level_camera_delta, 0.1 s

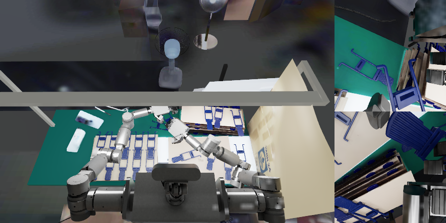R 60 1155 598, 27 93 26, 29 18 -94, 76, tips -58 -48 147, -86 -145 147, -50 -143 139, -6 -90 64. L -20 1144 718, 2 100 3, 70 -4 71, 77, tips -58 70 137, -73 154 129, -53 184 130, -11 105 33. Camera 1370, -1 84 55, 100 1 0

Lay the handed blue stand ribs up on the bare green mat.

R500500500500500500499t500501500i501501500m500500500 L499516499499500499499t500500500i500499500m500500500r500500499
